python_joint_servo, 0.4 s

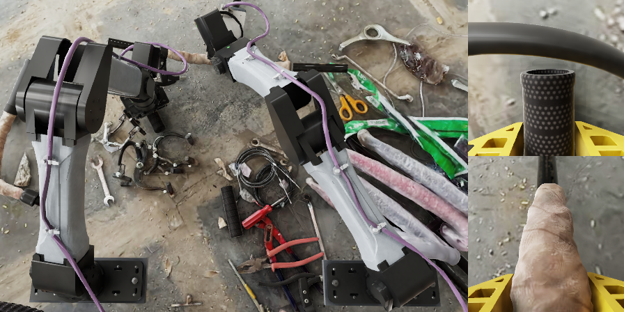R joints 32 173 136 -18 22 34, 578 21 66, 65 -3 -76, -13 -99 -7, 46. L joints -9 148 77 -8 -10 -36, 425 233 20, 21 13 -97, 47 -88 -2, 32. Camera 54 5 921, 25 0 -97, 1 -100 0
right.servo_j([0.560, 3.025, 2.378, -0.314, 0.377, 0.597])
right.gripper.move(0.046)
left.servo_j([-0.153, 2.578, 1.341, -0.141, -0.168, -0.624])
left.gripper.move(0.032)

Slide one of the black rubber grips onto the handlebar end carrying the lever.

right.servo_j([0.559, 3.027, 2.385, -0.332, 0.363, 0.599])
right.gripper.move(0.000)
left.servo_j([-0.126, 2.269, 1.350, -0.416, -0.143, -0.465])
left.gripper.move(0.000)
